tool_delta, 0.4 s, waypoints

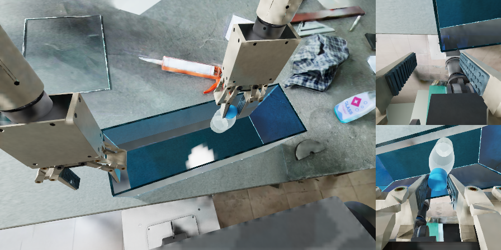R 128 341 177, 5 99 -14, 99 -3 12, 28. L -130 344 29, 4 96 -28, 98 0 17, 62. Base. Head -14 69. Camera 631, 9 92 37, 100 -9 0

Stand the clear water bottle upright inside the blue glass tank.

R464412592503497498472 L500500500500500500501 B500500502
